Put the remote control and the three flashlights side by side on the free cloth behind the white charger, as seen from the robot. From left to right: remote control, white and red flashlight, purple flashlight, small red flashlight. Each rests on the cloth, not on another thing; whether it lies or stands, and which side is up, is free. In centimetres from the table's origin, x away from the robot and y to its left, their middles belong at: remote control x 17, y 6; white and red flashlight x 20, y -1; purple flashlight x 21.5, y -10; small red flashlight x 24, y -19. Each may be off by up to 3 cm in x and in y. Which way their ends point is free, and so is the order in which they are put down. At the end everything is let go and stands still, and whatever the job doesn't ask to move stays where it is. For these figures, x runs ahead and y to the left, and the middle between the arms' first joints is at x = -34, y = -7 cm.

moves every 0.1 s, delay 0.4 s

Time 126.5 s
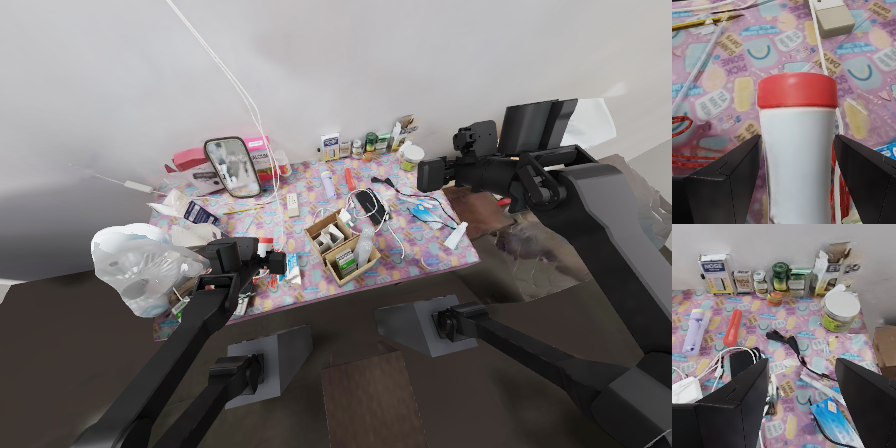C564 R561588332483563576598500522041 L443644298506572569600500492043

hold
hold
hold
hold
hold
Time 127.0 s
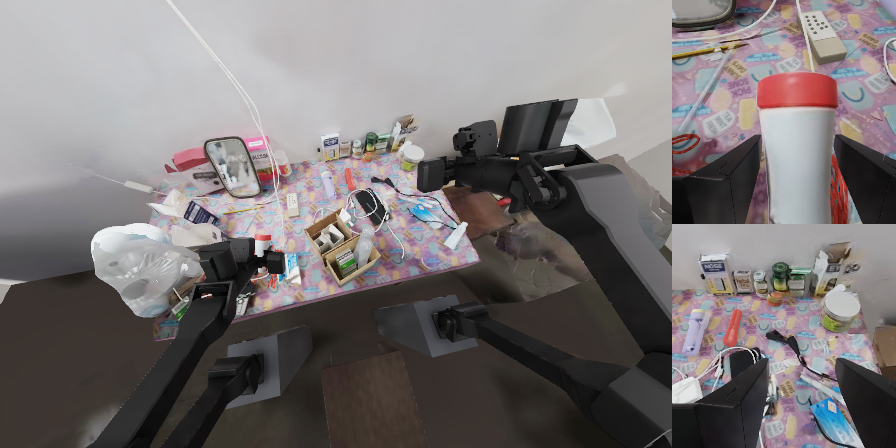C564 R561588332483563576598500522041 L443640299507565576600499491043

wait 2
L500499501
L501498505499500499490
L502495511498499499490
L503491518497499499490
L504490523496499499490
L506491527495499498490
L508490531495498498490
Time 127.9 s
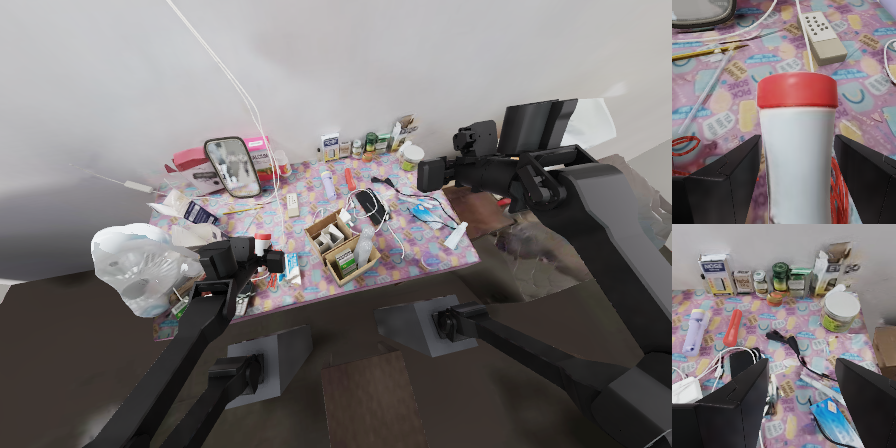C564 R561588332483563576598500522041 L443639300507565575600499491043

L509491534494498499490
L511492538494498499490
L514495539493498499490
L516498540493498499490
L518501540493498499490
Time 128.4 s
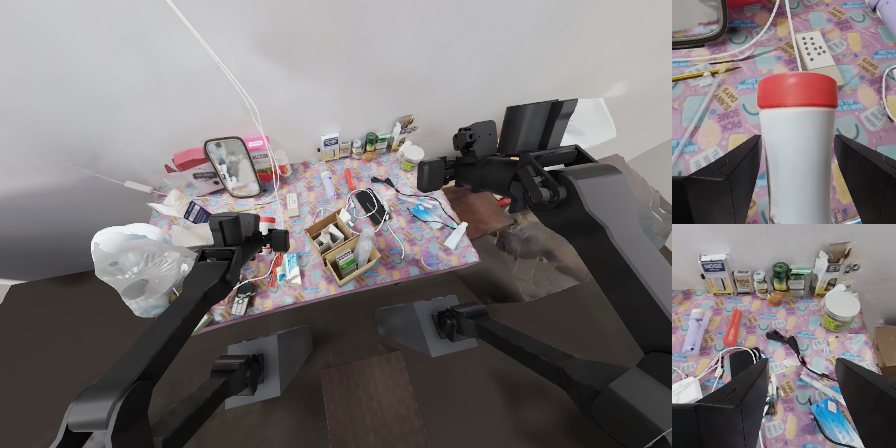C564 R561588332483563576598500522041 L446635313507571570600496493043

L520504539493498500490
L521506538494497500490
L522509535494497501490
L523512532494498501490
L523514528494498501490
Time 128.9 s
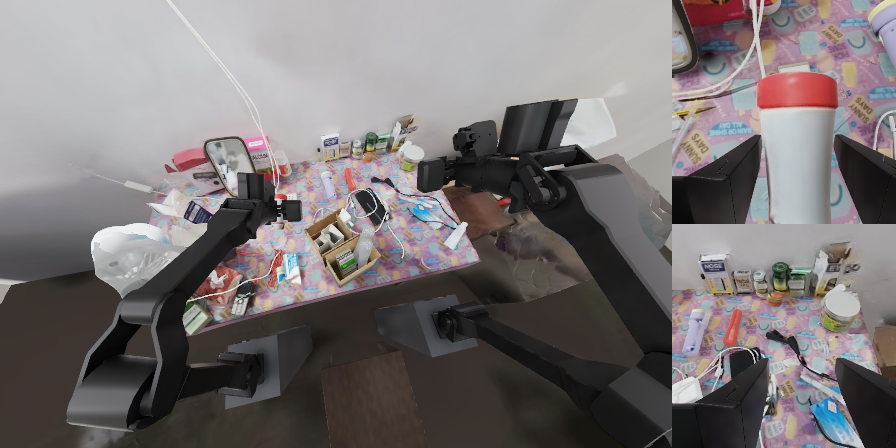C564 R561588332483563576598500522041 L454635333506579561600495497043

L521516525495498501490
L519516521495498501490
L518514517496499501490
L516513513497499501490
L513511511498499501490
